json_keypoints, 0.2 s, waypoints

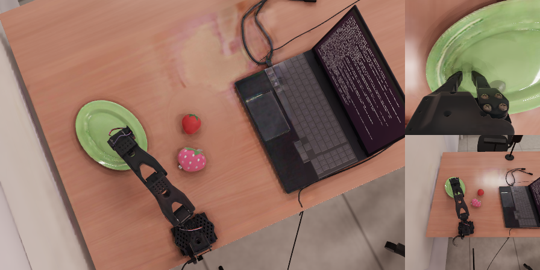R 271 69 20, 3 1 -100, 99 15 3, 11. Camera -96 15 1587, 19 -9 -98, -44 -90 0
{"arm": {"points": [268.0, 67.2, 139.5, 255.9, 66.3, 19.1, 286.6, 71.0, 20.0]}}

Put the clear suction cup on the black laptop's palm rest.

{"arm": {"points": [267.1, 67.1, 134.2, 255.5, 66.4, 13.8, 286.3, 71.1, 14.8]}}
